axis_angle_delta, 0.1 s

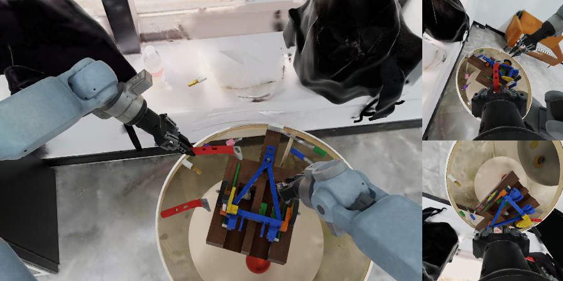R 487 -21 250, 27 31 -91, -78 63 -1, 24. L 476 214 263, 4 -71 -71, -79 -46 41, 19. Camera 129 17 1232, 37 15 -92, 39 -92 0

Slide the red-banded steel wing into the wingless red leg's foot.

right position: 0.0 -0.1 0.0; rotation: 0.27 0.31 -0.91 21.4; gripper: 2.4
left position: 0.0 0.0 0.0; rotation: -0.13 -0.05 -0.99 0.1; gripper: 0.0
